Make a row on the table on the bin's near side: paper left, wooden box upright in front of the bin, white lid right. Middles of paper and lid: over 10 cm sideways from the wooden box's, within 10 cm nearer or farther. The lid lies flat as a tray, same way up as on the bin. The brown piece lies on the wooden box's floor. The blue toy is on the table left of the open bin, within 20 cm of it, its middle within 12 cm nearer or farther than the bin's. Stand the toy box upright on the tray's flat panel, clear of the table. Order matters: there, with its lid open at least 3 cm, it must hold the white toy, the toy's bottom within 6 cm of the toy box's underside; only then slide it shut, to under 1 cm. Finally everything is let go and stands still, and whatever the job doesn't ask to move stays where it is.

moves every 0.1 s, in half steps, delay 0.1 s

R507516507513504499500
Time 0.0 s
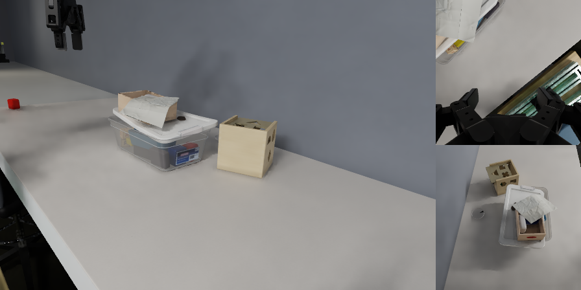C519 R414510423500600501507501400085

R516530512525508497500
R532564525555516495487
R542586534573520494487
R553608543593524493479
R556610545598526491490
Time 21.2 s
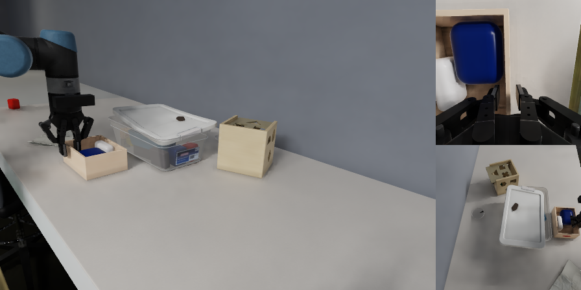C519 R403574433500600500429500429025

R519436515500542500507
R533454523500576500519
R538476529500594500513
R542492531500608500524
R542494534498608499513
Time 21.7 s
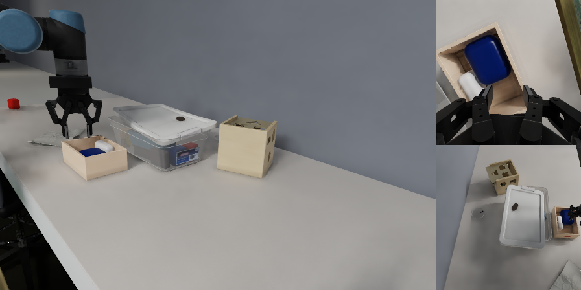C519 R409565437500600500403500477047

R542494534498606499524
R542494534500606500514
R540494530501600498522
R537494528501592498511
R527496522500566500514
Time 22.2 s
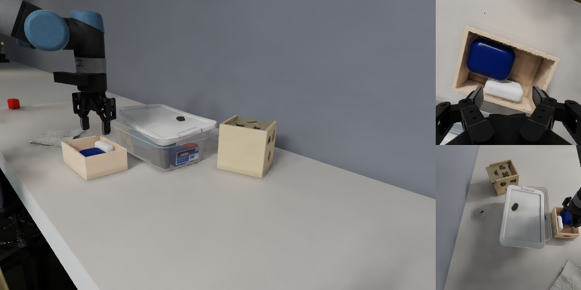C519 R418564444500600500416500554081

R518496516500546500500
R508498510500520500500
R504498505500510500500
hold
hold
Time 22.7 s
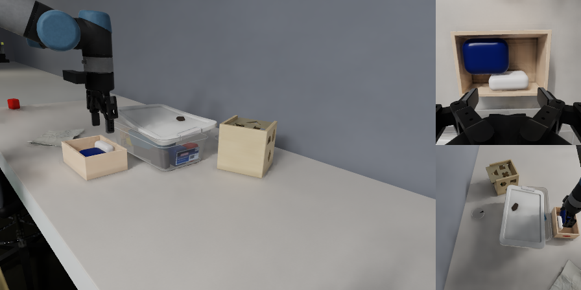C519 R421563446500600500429500570085

hold
R501522503
R500544504501498498500
R498566503
R497568501
R497562501
R496552500
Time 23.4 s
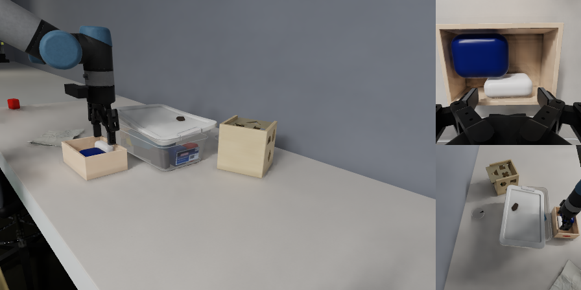C519 R421575447501600501428500570085

R496530500
R497516498
R497504498499500502460
R497504498499500502460
R497502498499500502460
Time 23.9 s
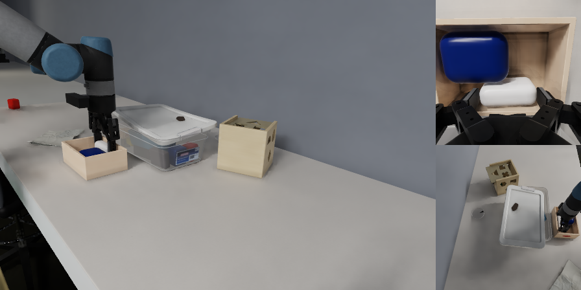C519 R421579447500600500428500570075

R498502499500500500460
R498502499500500500460
R498502499500500500460
hold
hold
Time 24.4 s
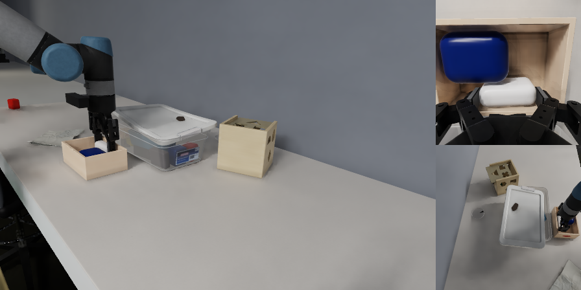C519 R421579447501600500428500570075

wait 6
R498480499
R498458499
R502412497
R508382495
R549398460
R588438426
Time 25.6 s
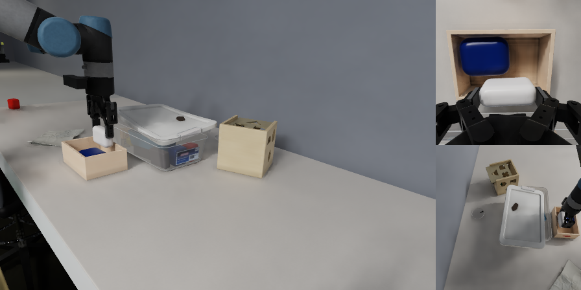C519 R422561445500600500428500570075

R619480395
R621486392
R626492395
R630492400
R641494417
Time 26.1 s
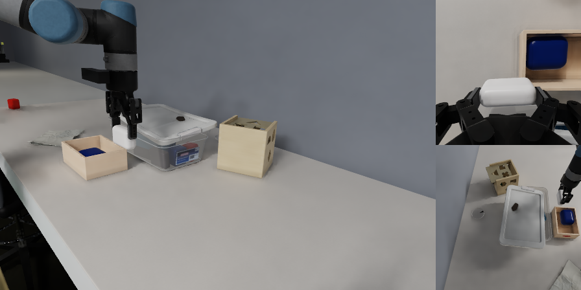C519 R448560421499600500428500570075

R648494428
R658496461
R663496483
R657518507
R648538514
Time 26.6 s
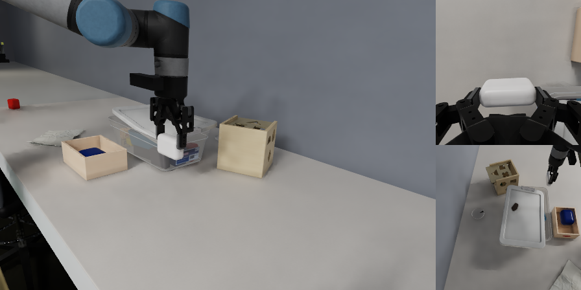C519 R482560413500600500428500570075

R594578512
R548596507
R508586503
R506560502
R503532502
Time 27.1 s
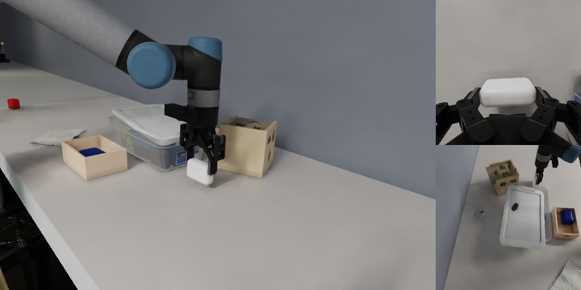C519 R494578414500600500428500570075

R503520502
R502508501500502500514
R502502501500502500510
R502500501500502500510
R502500501498500499505
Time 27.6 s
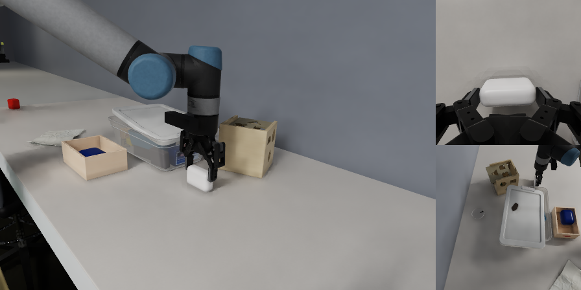C519 R494580414500600500429500570085

hold
hold
hold
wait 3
R502476501
R502454501
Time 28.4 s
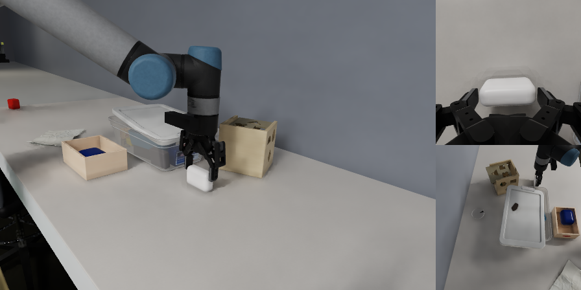C519 R494580414500600499429500570085

R502404501
R500374500
R475358506501484498500
R448370512501470498500
R397420524501436498493
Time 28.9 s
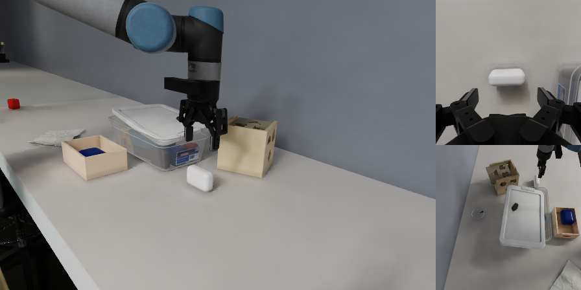C519 R490556415500600500424500564085

R364462534500414500493
R338498539500398500488
R338498539500400500494
R337502536501400498490
R336502538501400498495
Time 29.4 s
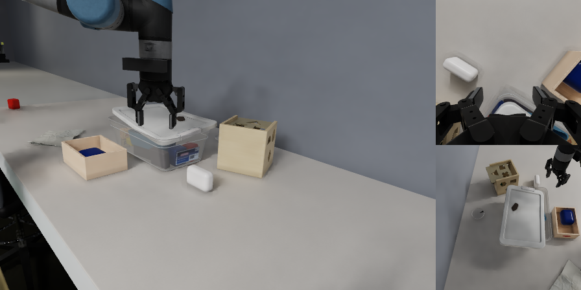C519 R457551423500600500400500498071

R336506538500398500490
R336506538500398500494
R359524531500414500492
R381540526500430500500
R435556513500464500500
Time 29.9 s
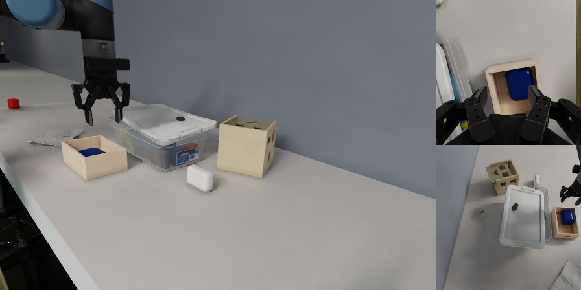C519 R424555431500600500425500434058

R471558505500484500500
R497538498
R498518499
hold
hold
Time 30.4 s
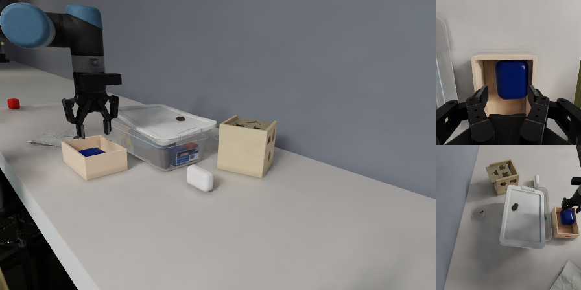C519 R421563431500600500430500429058

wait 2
R497518498
R498536496
R499550497
R501548498
R500540500
R500534500
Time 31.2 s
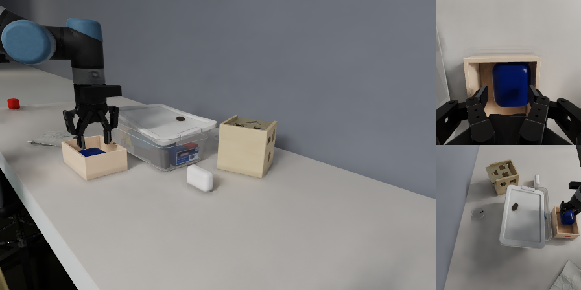C519 R421571431500600500430501429058

R500520500
R500510500
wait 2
R504500505
R511500509
R515500514
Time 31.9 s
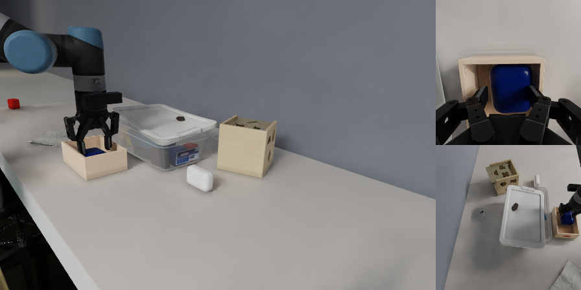C519 R421574432500600500430500429058

R516500515
R506500509500500500505
R498500499500500500505
R494502494500492500506
R496504495500486500500
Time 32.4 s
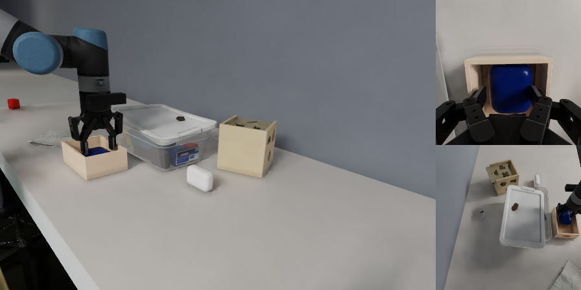C519 R422574433500600500430500428063

R498504499500472500500
R500504500501464498500
R499502502501442498500
R498502503500428500500
R498498503500414500500
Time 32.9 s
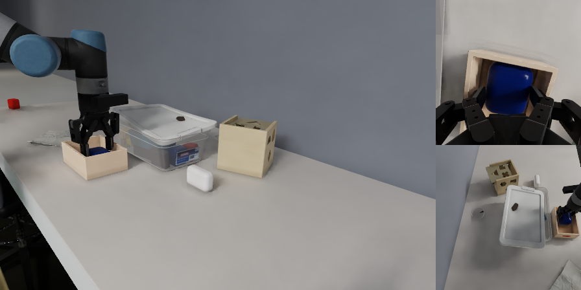C519 R422575433500600500459500409064

R498498503500412500500
R494498506500410500500
R492500509500410500500
R485500516500412500500
R481498523501414498500
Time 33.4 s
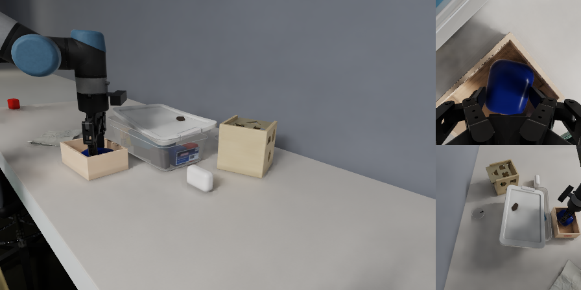C519 R420575434500600500527500404064

R479498522500432500500
R484498518500448500500
R492500509500476500500
R498498506500490500500
hold
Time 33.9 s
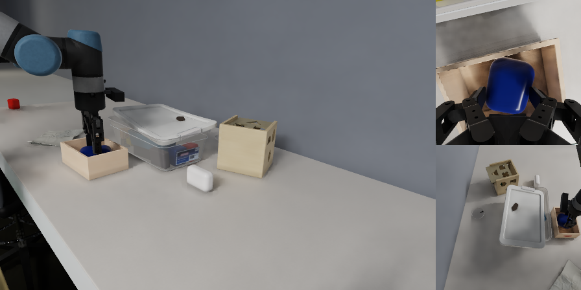C519 R417575437500600500558500419064

hold
hold
hold
R502502501501512498507
R506504502501526498507
R506510502501534498510
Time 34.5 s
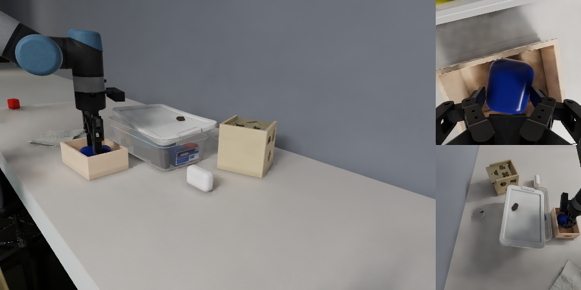C519 R418576437500600500553500415071

R506514502500530500505
R504524500500518500500
R503530499500508500500
R501524498
R499512497
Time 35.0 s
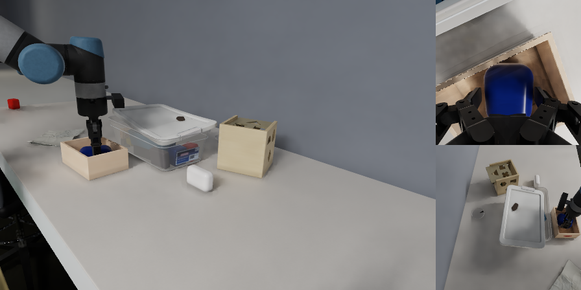C519 R418580438501600501541500409076

R499502497499500502460
R499502497499500502460
R501500498500502500460
R501500498500502500460
R501502498500502500460
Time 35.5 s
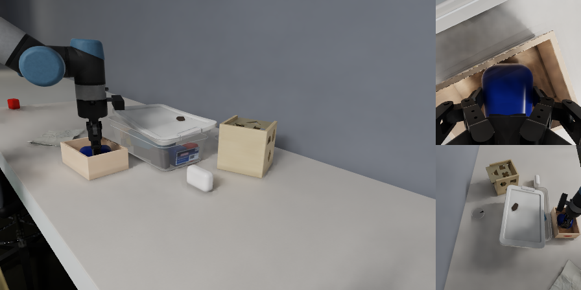C519 R418580438500600500541500409067

R501502498500500500460
hold
hold
hold
R501480498
R501458498
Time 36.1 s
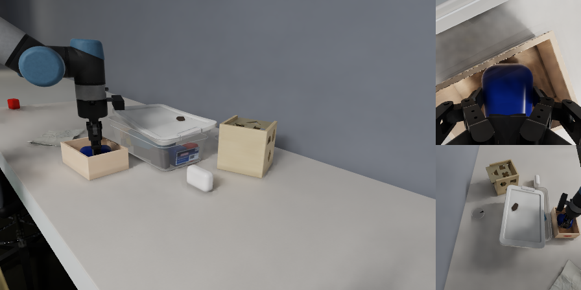C519 R418580438500600500541500409067

R500412500
R499382502
R471396546501518498490
R443434589501536498490
R417476627500552500490
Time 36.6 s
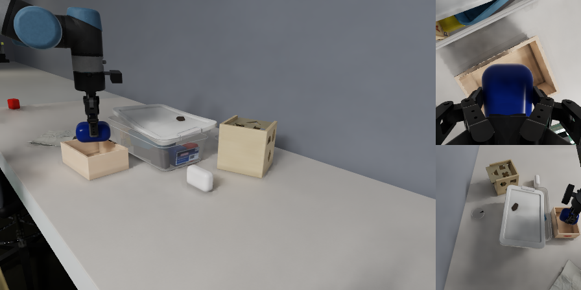C519 R414562444500600500532500405067

R414488630500552500490
R411498633500554500490
R412498634501554498490
R422496640500562500490
R433496647500566500490
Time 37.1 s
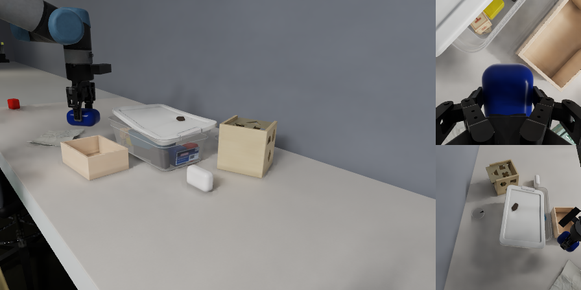C519 R394561474500600500490500401067

R466496654500566500490
R487498658501560498490
R540498646500556500490
R572500633500552500490
R596524613500548500490
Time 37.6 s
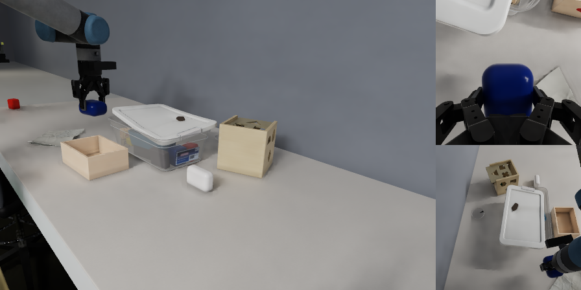C519 R396560506500600500445500416067

R594550602500544500490
R559586559500528500490
R529600528500512500490
R503586502
R502562504
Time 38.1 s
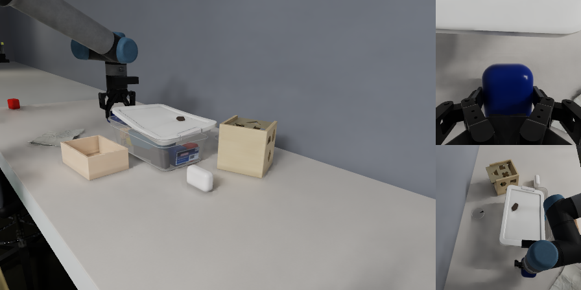C519 R407577519500600500430499428067

R500532500
R500522500
R500510500500502500514
R500506500500502500512
R500502500500502500512
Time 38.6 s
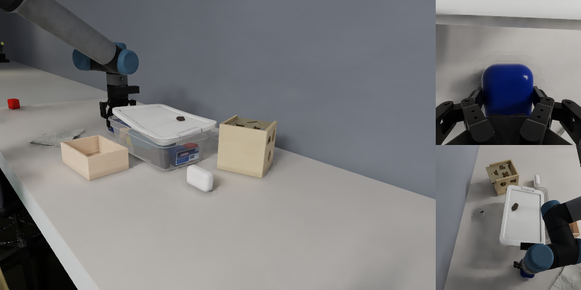C519 R407582519500600500430500429073

R500502500500500500505
hold
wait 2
R500480500
R500458500
R500414500
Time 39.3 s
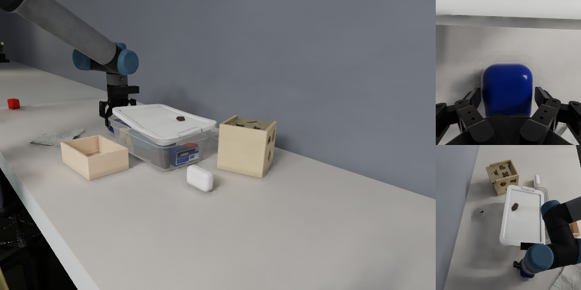C519 R407579519499600499430499429078

R500382500
R509350496
R519342493
R561372468502510497492
R597408445505522496492
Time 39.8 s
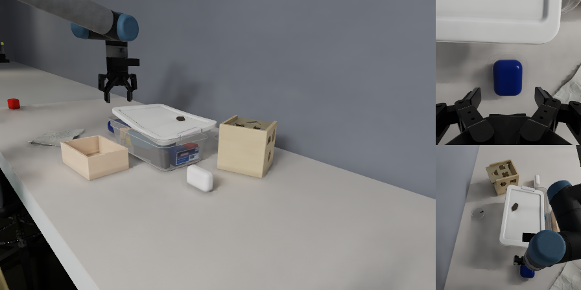C519 R410551518500600499429499429077

R629456424505530496486
R634478420505528496492
R637496419503528495485
R637498419503528495492
R638498417505528496486
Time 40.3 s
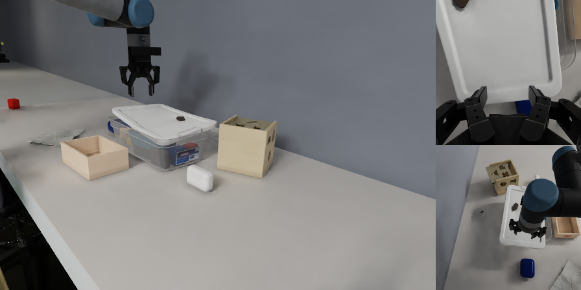C519 R440547501503600502415504447054

R638498417505528496492
R627496424505526496486
R615496431502524497494
R584498449501516498492
R560498465501512498500
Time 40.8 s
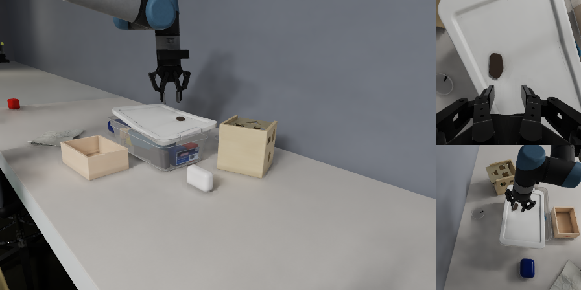C519 R467547484506600504407507464040

R529498485
R513496494
R502496501
R502496501
hold
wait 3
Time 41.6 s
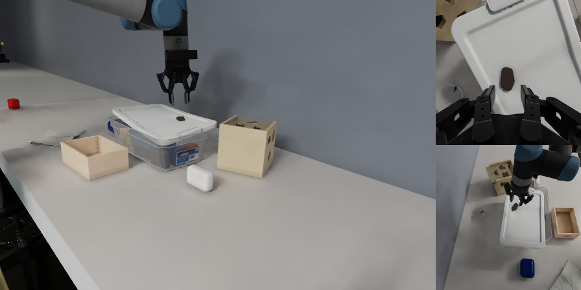C519 R471547482506600504406507467038

R504508498504506500500
R505518496507512500500
R507534497507512500500
R506544499506508499500
R504548500
R502550501
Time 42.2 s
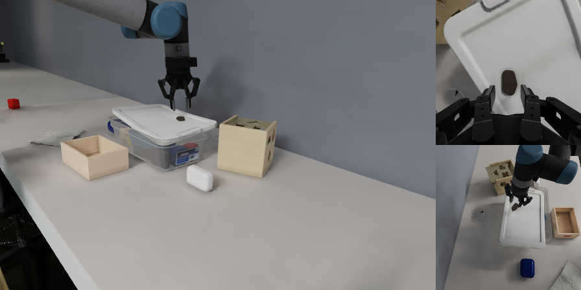C519 R472553482507599508404509473038

R500540500
R500532500
R498518499
R497512501
R496506500
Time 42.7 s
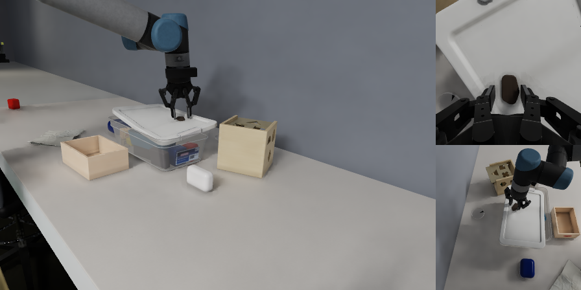C519 R472558483507599508404509473038

R498504499
R498504499499500502462
R497504501499500502462
R497504501500500500465
R498504499500500500475
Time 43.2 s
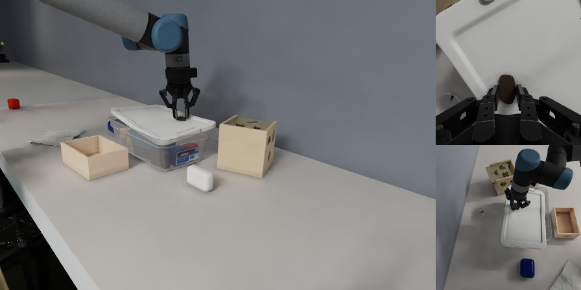C519 R472559483507599508404509474026

R498504499500500500475
R498502499499500502475
hold
hold
hold
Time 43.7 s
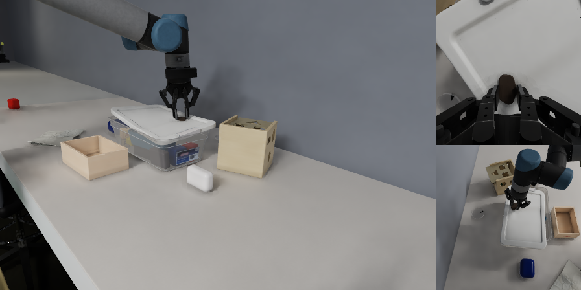C519 R472559483507599508404509474026

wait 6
R498484499
R498466499
R479442484500506500490
R462430471500514500490
R423450439499528502490
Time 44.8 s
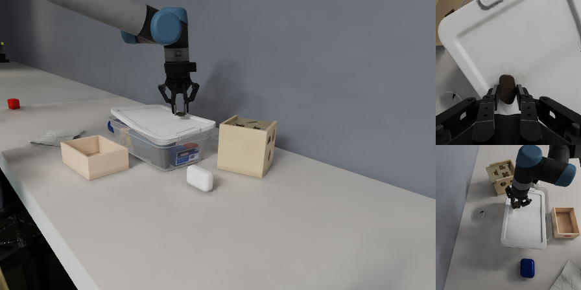C519 R469551480507600507403508477026

R396480417497538505490
R376502400497544505490
R378500401497544505490
R379502399497544505490
R379502399497544505490
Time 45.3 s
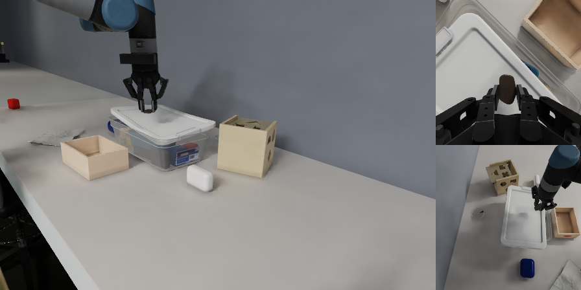C519 R444550460504600503400503508026

R379504399497546505490
R378506401497548505490
R397534416497540505490
R418558431498528503490
R459568464500512500490
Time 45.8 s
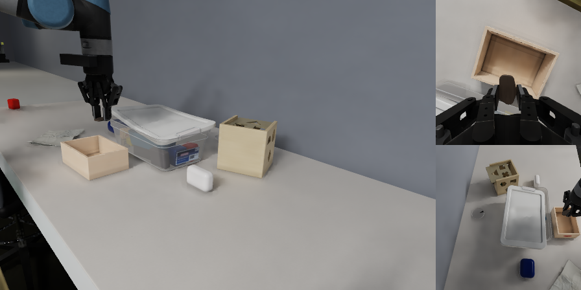C519 R419556441500600500408500538026

R482558484
R501532498
R501512498
hold
hold
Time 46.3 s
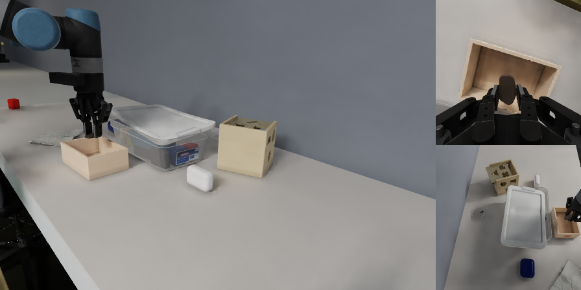C519 R417564438500600500408500540026

hold
R501516498
R499534497
R499566497
R500584500
R500580500
R500562500
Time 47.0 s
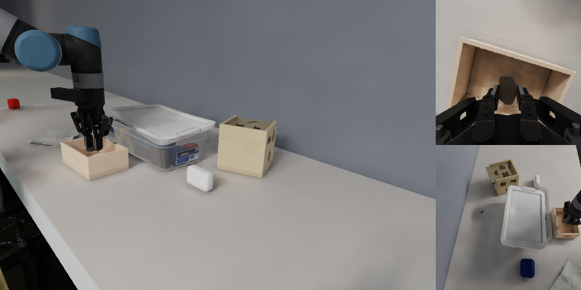C519 R417577438500600500408500540026

R498540499
R498534499
R498518499499502502514
R500510500499502502506
R500502500500502500506
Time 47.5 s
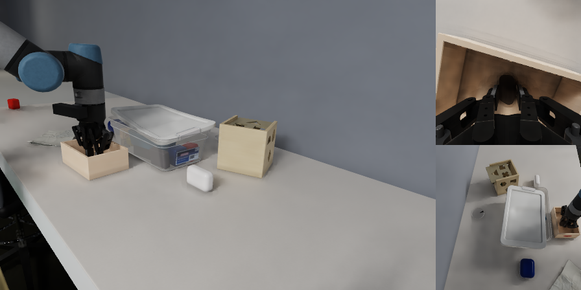C519 R417583438500600500409500541033

hold
hold
hold
hold
R500480500
R500460500
